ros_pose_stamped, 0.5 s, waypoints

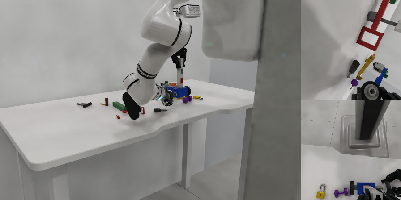R 281 -45 177, -25 -3 -97, -5 100 -1, 18. L 273 31 63, 46 -84 -29, 57 3 82, 43. Camera -465 763 318, 73 -63 -26, -65 -76 0
right_pose: {position: {x: 0.2810, y: -0.0445, z: 0.1774}, orientation: {x: 0.024, y: -0.991, z: 0.010, w: 0.128}}
right_gripper: {position: 0.0180}
left_pose: {position: {x: 0.2730, y: 0.0314, z: 0.0627}, orientation: {x: 0.695, y: 0.401, z: -0.014, w: 0.597}}
left_gripper: {position: 0.0434}

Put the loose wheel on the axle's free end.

right_pose: {position: {x: 0.2811, y: -0.0444, z: 0.1775}, orientation: {x: 0.024, y: -0.991, z: 0.011, w: 0.128}}
right_gripper: {position: 0.0000}
left_pose: {position: {x: 0.2735, y: 0.0119, z: 0.0629}, orientation: {x: 0.693, y: 0.403, z: -0.017, w: 0.598}}
left_gripper: {position: 0.0000}
